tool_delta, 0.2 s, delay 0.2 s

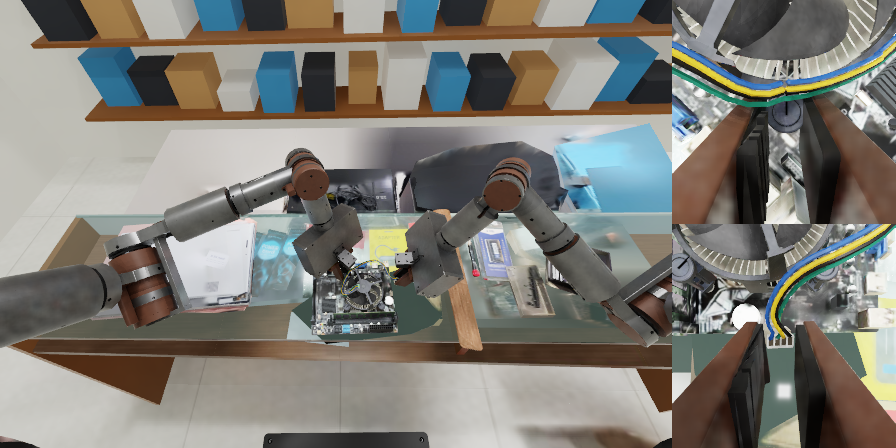R 128 618 342, -42 91 -1, -2 0 100, 11. L -2 642 369, 24 94 -24, -69 0 -72, 12. Base. Head 0 51. Camera 683, -2 78 62, 100 3 0

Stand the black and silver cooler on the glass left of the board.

R511501473500499500489 L512502472500500501488 B500500500 E500499
